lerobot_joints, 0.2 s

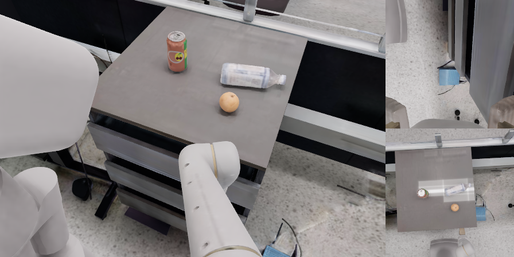R joints -29 5 53 116 -12 55 -60, 346 -180 -124, 15 -1 -99, 99 1 15, 177. Camera -1 -277 641, 57 26 -78, 41 -91 0
{"j1.pos": -29.2, "j2.pos": 5.0, "j3.pos": 53.4, "j4.pos": 115.5, "j5.pos": -12.0, "j6.pos": 54.7, "j7.pos": -60.2, "grip.pos": 100}

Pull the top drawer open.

{"j1.pos": -27.1, "j2.pos": 8.2, "j3.pos": 52.2, "j4.pos": 114.0, "j5.pos": -14.5, "j6.pos": 54.7, "j7.pos": -58.5, "grip.pos": 100}
